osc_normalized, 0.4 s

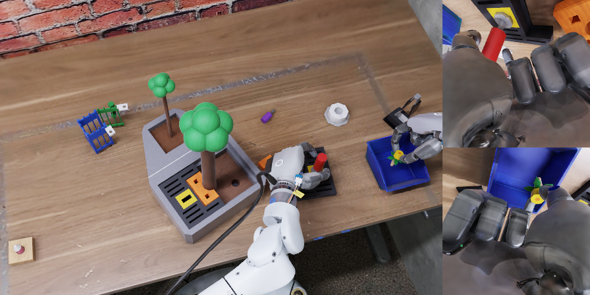R 391 -465 95, -17 31 -93, -93 25 26, 10, tips -51 -157 226, -53 -180 230, -26 -148 133, -5 -150 127, 11 -158 120. L 439 -285 61, 3 -62 -78, 98 17 -11, 38, tips -75 145 218, -74 193 218, -34 149 119, -15 153 120, 4 157 115. Camera 37 86 1112, 44 -13 -89, -29 -96 0

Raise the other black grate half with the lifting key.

[0.001, -0.004, 0.000, 0.006, -0.001, 0.000, 0.15, -0.056, 0.094, 0.034, -0.019, -0.049, 0.013, 0.000, 0.000, 0.000, 0.000, 0.000, 0.000, 0.000, 0.000, 0.000, 0.000, 0.001, 0.005, -0.002, 0.011, -0.009, 1.00, 0.028, 0.051, -0.013, 0.025, -0.059, -0.011, 0.000, 0.000, 0.000, 0.000, 0.000, 0.000, 0.000, 0.000, 0.000]
